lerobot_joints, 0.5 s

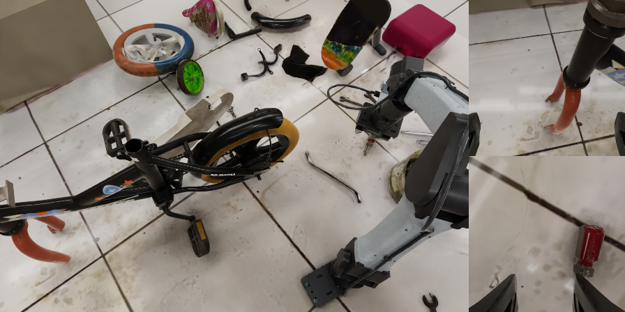R joints -43 109 78 -51 -1 8, 280 -484 53, 12 -10 -99, -78 -63 -3, 40. L joints 52 69 76 -52 41 34, 276 389 304, 84 0 -54, 0 -100 0, 98. Camera 112 17 702, 37 -19 -91, -45 -89 0
{"right_j1.pos": -43.4, "right_j2.pos": 108.6, "right_j3.pos": 78.2, "right_j4.pos": -50.6, "right_j5.pos": -0.8, "right_j6.pos": 7.6, "right_grip.pos": 41, "left_j1.pos": 51.6, "left_j2.pos": 69.4, "left_j3.pos": 75.8, "left_j4.pos": -52.5, "left_j5.pos": 41.2, "left_j6.pos": 34.0, "left_grip.pos": 100}

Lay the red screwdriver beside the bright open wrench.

{"right_j1.pos": -47.3, "right_j2.pos": 107.3, "right_j3.pos": 73.8, "right_j4.pos": -42.8, "right_j5.pos": 2.4, "right_j6.pos": 9.2, "right_grip.pos": 42, "left_j1.pos": 51.6, "left_j2.pos": 69.4, "left_j3.pos": 75.8, "left_j4.pos": -52.5, "left_j5.pos": 41.2, "left_j6.pos": 34.0, "left_grip.pos": 100}
